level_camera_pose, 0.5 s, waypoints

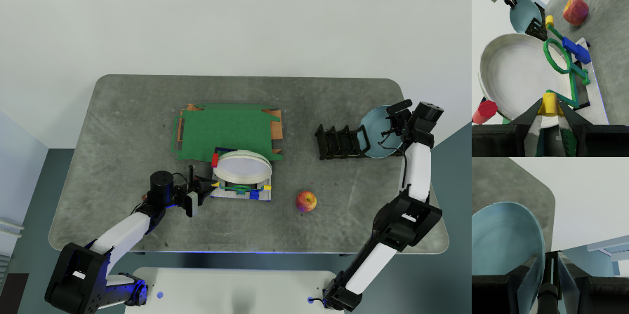R 597 771 531, 41 58 70, 77 -63 8, 20. L -57 832 310, 84 35 41, -4 80 -60, 16. Camera 959, 1 90 44, 100 -2 0
R649693383541558570577437508020 L486708328584535541496580440016

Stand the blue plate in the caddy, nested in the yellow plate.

R649694383541559570577437508000 L486708327584535540496579439000
